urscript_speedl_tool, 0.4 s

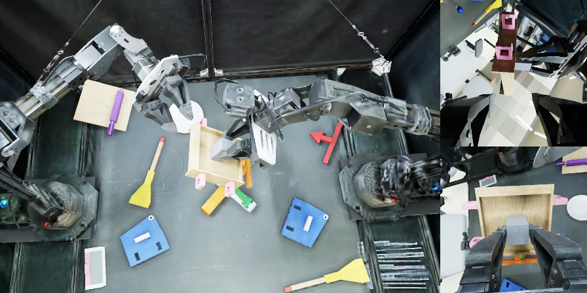R 3 610 201, -73 66 -17, 0 25 97, 28. L -86 588 249, 61 23 -76, 58 -78 23, 51. Camera 981, -1 95 32, 100 1 0

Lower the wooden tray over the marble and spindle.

speedl(in_tool([0.000, 0.000, 0.002, 0.00, 0.00, 0.00]), a=5) # right
rq_move(255) # right
speedl(in_tool([-0.001, 0.001, 0.001, 0.00, 0.00, 0.00]), a=5) # left
rq_move(66) # left
